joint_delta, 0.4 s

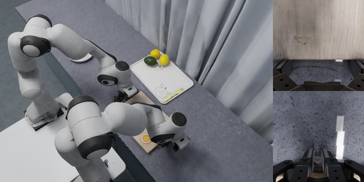R joints -2 -4 -15 -151 5 146 23, 404 -405 27, 0 6 -100, -100 0 0, 13. L joints -18 11 -20 -136 3 147 4, 394 -31 7, -2 -3 -100, -100 -2 2, 85. Camera -25 -664 1265, 35 43 -83, 78 -63 0

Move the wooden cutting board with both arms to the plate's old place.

R521499519487523507509500 L486522493520496526480501
